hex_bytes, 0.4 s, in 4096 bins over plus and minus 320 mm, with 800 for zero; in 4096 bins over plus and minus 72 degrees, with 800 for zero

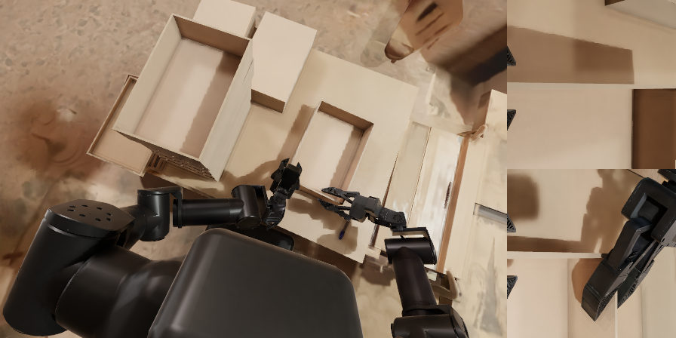R 260 886 70, -77 52 36, 43 0 90, 34. L 150 890 194, 34 62 71, 90 -1 -43, 34. Camera 951, 0 98 19, 100 0 0

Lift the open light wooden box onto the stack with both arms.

8068007FB7F4800806FFF8027FD7FE7F97FF806FFF
